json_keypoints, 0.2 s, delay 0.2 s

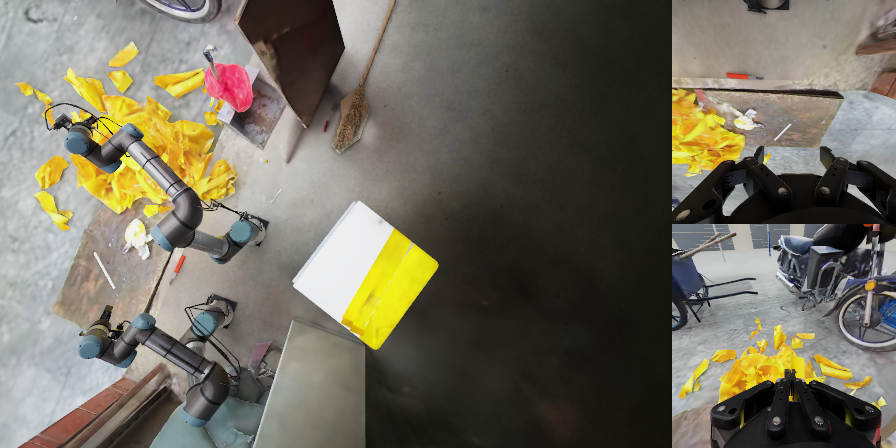R 747 -468 676, 61 -31 -73, -46 -89 0, 3. L 375 314 612, 46 2 -89, -2 100 1, 88. Camera -464 -387 2109, 1 -4 -100, -94 -35 0
{"right": {"points": [673.9, -430.1, 763.7, 751.9, -457.5, 676.0, 741.2, -478.2, 676.1]}, "left": {"points": [319.8, 311.5, 718.7, 373.3, 367.9, 612.7, 375.8, 260.4, 611.3]}}

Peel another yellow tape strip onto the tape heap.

{"right": {"points": [795.8, -382.6, 650.6, 872.9, -400.1, 559.8, 866.0, -419.1, 559.8]}, "left": {"points": [319.8, 311.5, 718.8, 373.3, 367.9, 612.7, 375.8, 260.3, 611.3]}}
